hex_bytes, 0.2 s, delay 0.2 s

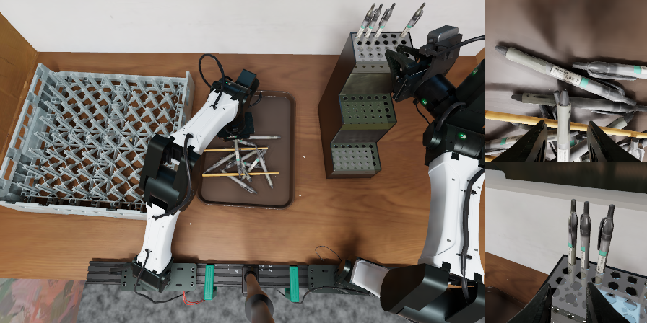R 303 500 409, -40 16 90, 91 1 41, 22. L -25 833 376, 3 100 2, 99 -3 13, 26. Camera 906, -1 94 34, 100 1 0

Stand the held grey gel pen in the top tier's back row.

800800800800800800C448018037F88067F5805BBA
